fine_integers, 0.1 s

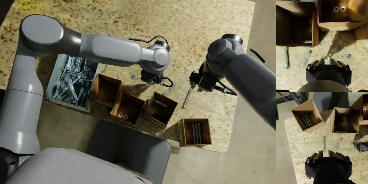R 450 -205 148, -1 0 -100, 9 100 0, 21. L 459 -25 29, 1 -1 -100, 12 99 -1, 20. Camera 138 -72 1000, 25 9 -96, 33 -95 0
44966,-20539,14810,-1453,-31309,-24,2118,45913,-2471,2909,1899,31252,-89,2019

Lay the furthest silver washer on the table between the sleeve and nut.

44970,-20536,14822,-1445,-31308,-23,2136,46020,-2619,1314,1819,31284,-166,0
